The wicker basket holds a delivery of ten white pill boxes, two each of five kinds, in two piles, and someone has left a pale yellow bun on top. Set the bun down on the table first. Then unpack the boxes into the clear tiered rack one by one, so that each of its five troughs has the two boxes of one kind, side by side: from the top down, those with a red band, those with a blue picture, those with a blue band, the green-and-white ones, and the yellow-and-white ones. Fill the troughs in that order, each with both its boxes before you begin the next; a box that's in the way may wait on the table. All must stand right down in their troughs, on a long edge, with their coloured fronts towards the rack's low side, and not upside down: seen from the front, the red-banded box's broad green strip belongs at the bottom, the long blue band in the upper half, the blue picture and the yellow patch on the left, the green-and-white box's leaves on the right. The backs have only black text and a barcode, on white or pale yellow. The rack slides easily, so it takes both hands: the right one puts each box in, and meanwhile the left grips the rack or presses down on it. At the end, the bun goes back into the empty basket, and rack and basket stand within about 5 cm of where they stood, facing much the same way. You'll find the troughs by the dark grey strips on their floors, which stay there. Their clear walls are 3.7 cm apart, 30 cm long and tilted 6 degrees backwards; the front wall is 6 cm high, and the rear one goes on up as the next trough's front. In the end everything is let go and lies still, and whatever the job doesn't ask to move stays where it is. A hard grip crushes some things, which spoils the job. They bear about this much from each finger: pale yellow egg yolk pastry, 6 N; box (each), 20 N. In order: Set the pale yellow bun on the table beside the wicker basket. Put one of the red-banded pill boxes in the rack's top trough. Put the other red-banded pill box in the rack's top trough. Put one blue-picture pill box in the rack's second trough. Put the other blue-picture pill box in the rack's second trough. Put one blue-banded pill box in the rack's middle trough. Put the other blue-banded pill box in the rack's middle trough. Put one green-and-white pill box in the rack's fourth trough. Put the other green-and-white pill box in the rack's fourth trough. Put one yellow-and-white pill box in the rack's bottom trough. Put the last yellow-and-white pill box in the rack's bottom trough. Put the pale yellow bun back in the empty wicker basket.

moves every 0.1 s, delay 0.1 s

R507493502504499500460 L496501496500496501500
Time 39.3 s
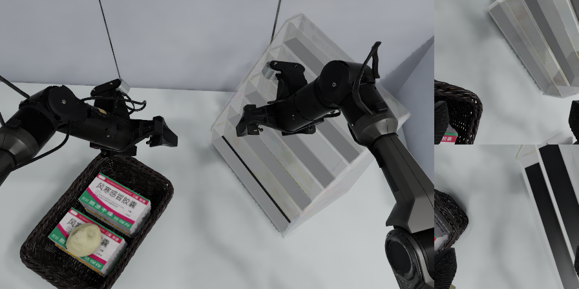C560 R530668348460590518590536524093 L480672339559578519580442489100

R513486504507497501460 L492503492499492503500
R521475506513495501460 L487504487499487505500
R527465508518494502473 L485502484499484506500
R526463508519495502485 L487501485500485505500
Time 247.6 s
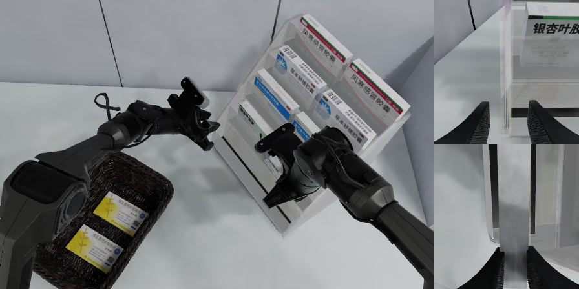C560 R549677323509597524582479553018 L509702376567562541554497416031

hold
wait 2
R504501504 L503504503
R507502508 L507508506
R514503516 L512513509
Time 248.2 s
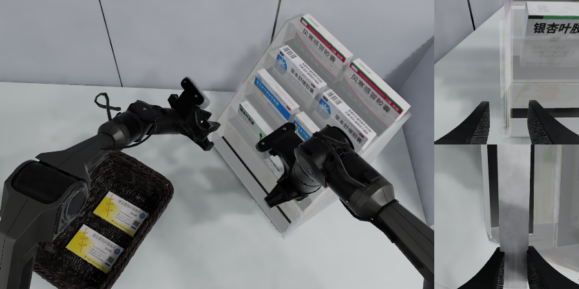C560 R551677325510597523582479553018 L510704377567562541554497416031

R518504521 L516515509
R516504521500499501500 L515512507
R510503518 L512508506
R502501512501498503500 L507503504500499499495
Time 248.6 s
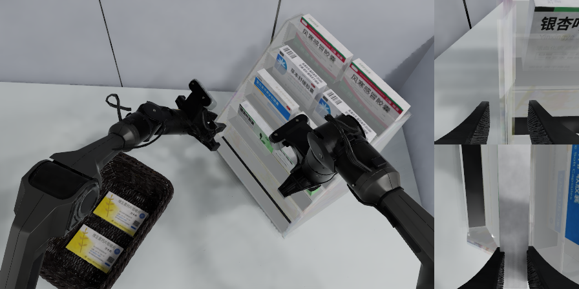C560 R558679330512597522582477553018 L514708379567562540553497415031

R497500507502499503500 L503499503500499499495
R495500504502499503500 L501498502501499499492
R494500503502500503500 L501498502501499499492
R494500502501500503500 L501498502500499500492
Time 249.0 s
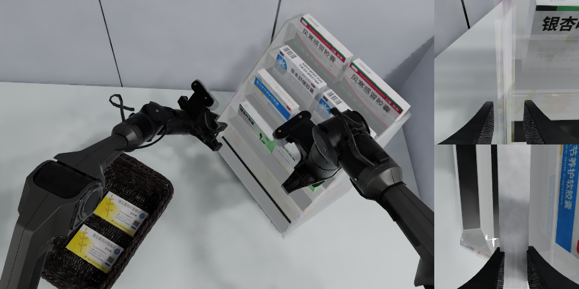C560 R558679331512597522581478554018 L515708379568562540553497415021

R495500502 L501499502500499500492
R496500501 L501499502500499500492
R497500501 L501499501500499500494
L501500500500500500495
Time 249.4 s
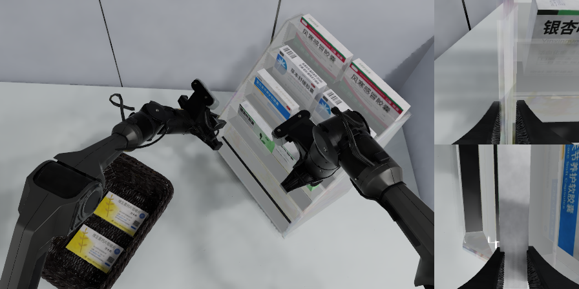C560 R557679331509597523582479554018 L515708379568562540553496416010

L501500500500500500495
L500500500500500500495
L500500500
hold
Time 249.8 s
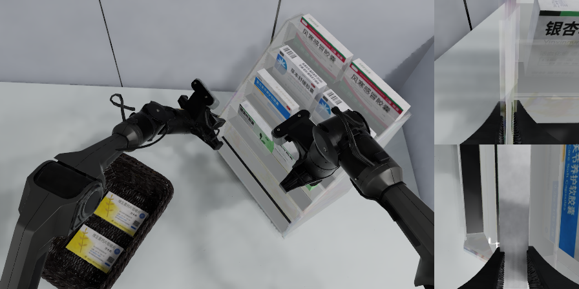C560 R557679332509597523582479554018 L515708380567562541554496416005

hold
R501505500 L500499499500501500506
R501509501
R501518501499500499500
R502526500
R503527500498500498500
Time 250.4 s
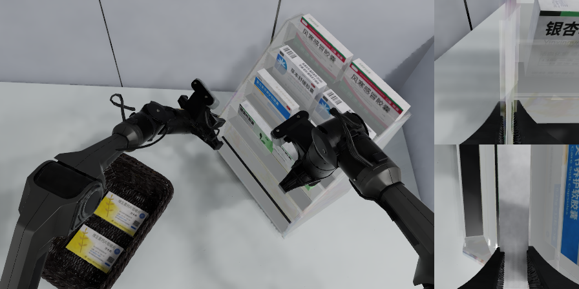C560 R556684332509597523581480555018 L515708380567562541554496416005

R504525500498501498500
R504522501498501498500
R505521501499501498500
R505518501
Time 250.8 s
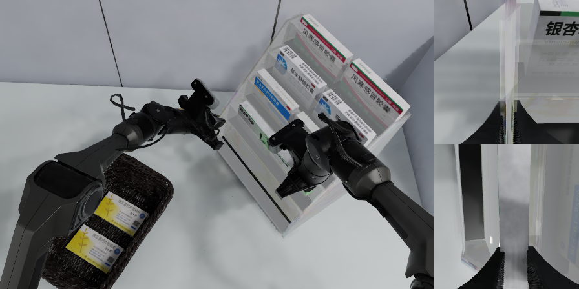C560 R556690333509597522581480555018 L515708380567562541554496416005

R505514500499501498500
R504509499
R504506499
R504504498499501498514
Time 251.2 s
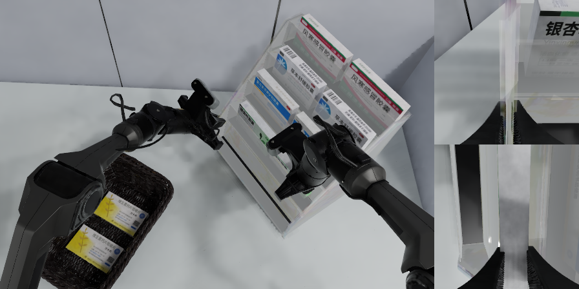C560 R556692333509597521581480555018 L515708380567562541554496416005

R504504498499501498509
R504503498
R504504498
R503503498
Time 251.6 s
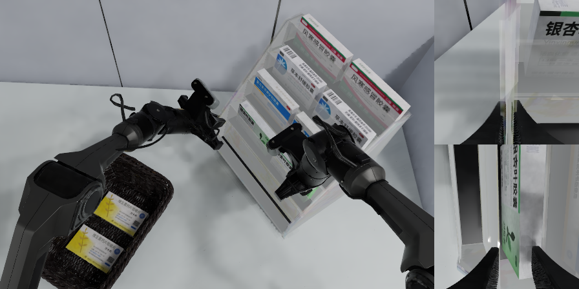C560 R557693333510597521582480554028 L515708380567562541554496416005

R502503498
hold
L501500500500500500528
L501500500501500500528
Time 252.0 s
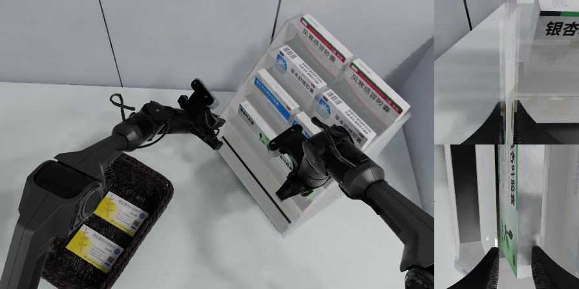C560 R558693333511597521582479554028 L515708378568562539552495415022

L500500502501499500518
L498500505501497500500
L498500505501496500500
L499500504501497500500
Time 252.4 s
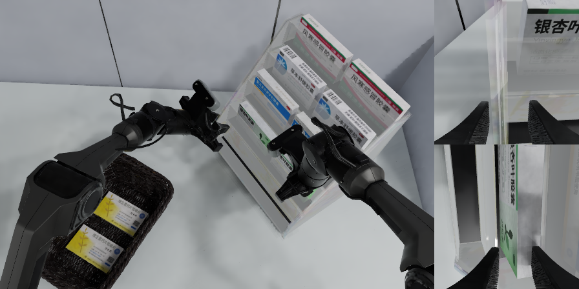C560 R558693333511597521582479554028 L515708378568562539552496414032

L499500503
R500495499
R499490498
R496482494 L497498496
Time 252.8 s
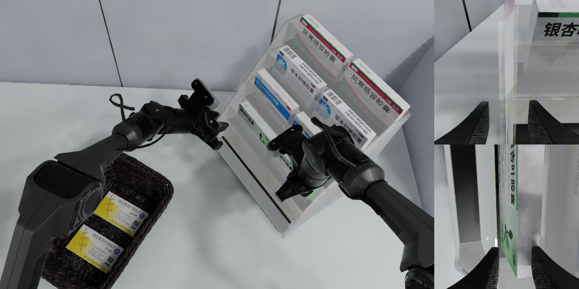C560 R558693332512597520582479554028 L515708379568562541554497416032

R492475492 L493495494
R482475485502500501500 L482488488
R474479479503500503500 L471484484500500500500
R480485484503500502500 L476487488
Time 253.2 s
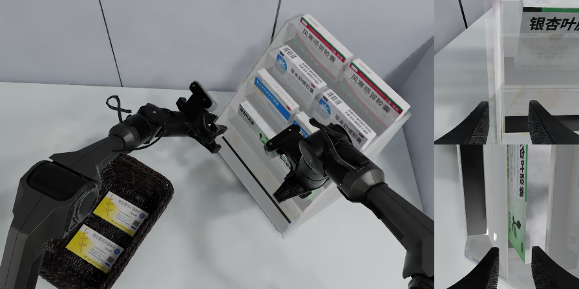C560 R552688328511597521582480554028 L511705374568562540553497415032

R477494487506499505500 L475492488496497502500
R473501489509498508500 L477497481492495504500
R464506491513497513508 L476502474487491507500
R458506496517496516508 L476505473485487509500
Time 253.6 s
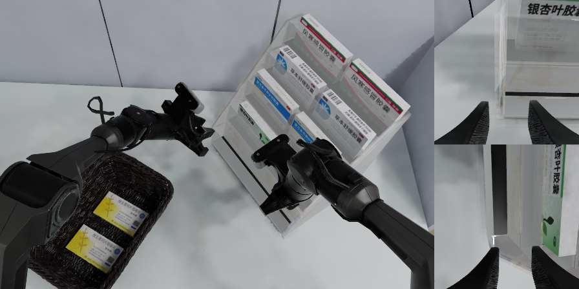C560 R546690323506596526582481554030 L504703369564567538557492418032

R456506498518496518505 L476504474486483509500
R455505499519496518500 L476503474487482509500
R462502500516497515500 L474498476490480508540
R469500501513498513500 L472495479493478507540
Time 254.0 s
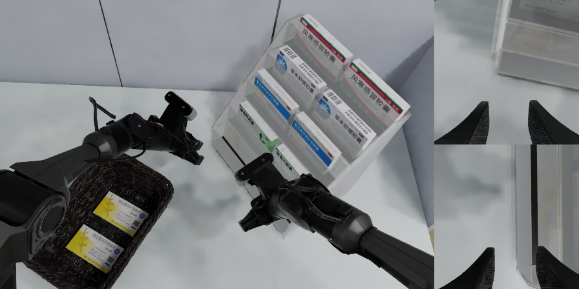C560 R532695322489590543583485554035 L495703359547579539575487435056

R480495502509498509500 L472489482497477505540
R488493502506499506500 L474485484500476503534
R493492502503499503500 L478479484503477499521
R495492501502499502500 L481475485505477495508
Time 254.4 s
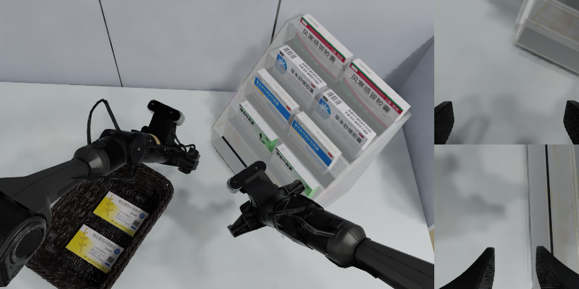C560 R529695322485587547584486553035 L488699353534582546588489454098

R496492501502499502500 L484474483506479492500
R496492501502499502500 L487475482505480491500
R496493501502499502500 L485485479502480494500
R497495501 L482494477498479496500
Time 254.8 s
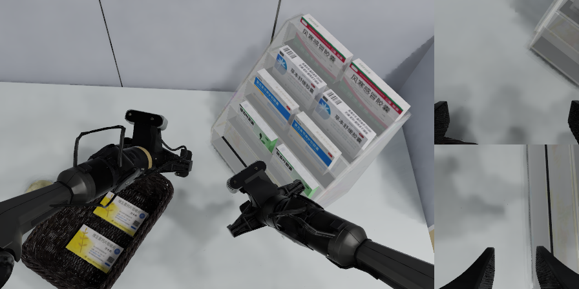C560 R529694322484586548583486553035 L483691346528576558595483476099

R497496501 L478501474495477499500
R498498501 L474505473493476501500
R499498501 L472505473492476501500
R499499501 L471505473492476502500
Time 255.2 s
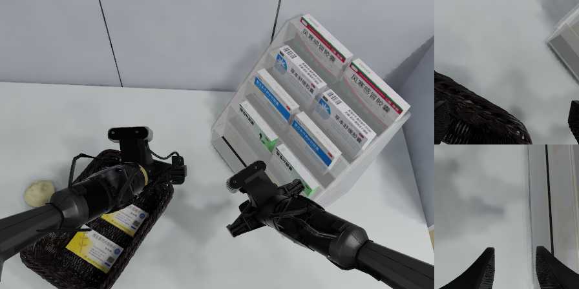C560 R528694322483586548583486554035 L475691336513581558598480505099

L471505473492476502500
L472505472492476502500
L472505471491476501500
L471506470491476501500
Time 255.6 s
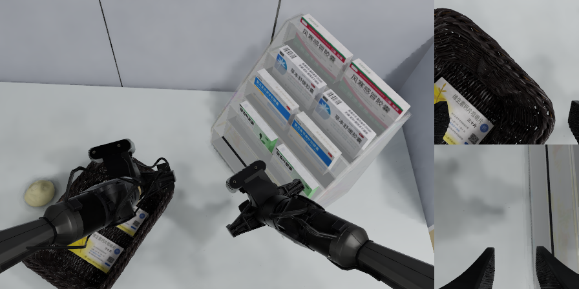C560 R528694322483586548583486554035 L469692328501585553594481528099

L471506470491475502500
L471506470491475502500
L471506470491475502500
L472506469491476502500
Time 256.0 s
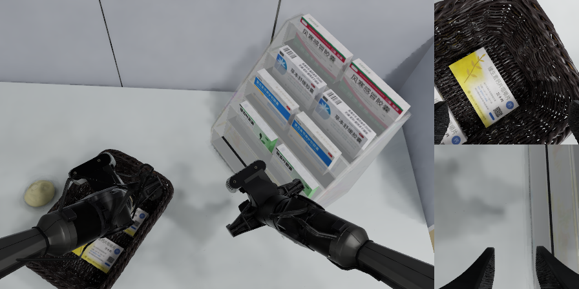C560 R528694323483586548583486554035 L461693318489589543583485553099

L472507469492476502500
L473507471492478503500
L479505479494484503500
L482504483495486502500
